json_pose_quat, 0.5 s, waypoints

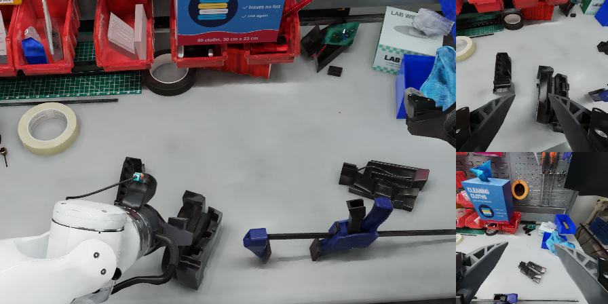R 588 -319 342, 90 4 -44, 4 -100 0, 76. L 561 65 89, 58 -16 -80, -27 -96 0, 55. Camera 90 -16 901, 60 -3 -80, -6 -100 0
{"right": {"position": [0.588, -0.319, 0.342], "rotation": [0.012, -0.848, -0.017, -0.529], "gripper": 0.076}, "left": {"position": [0.561, 0.065, 0.089], "rotation": [0.043, 0.941, -0.127, 0.312], "gripper": 0.055}}

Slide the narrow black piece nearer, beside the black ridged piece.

{"right": {"rotation": [0.012, -0.848, -0.016, -0.529]}, "left": {"position": [0.581, 0.127, 0.083], "rotation": [0.015, 0.952, -0.042, 0.303], "gripper": 0.054}}
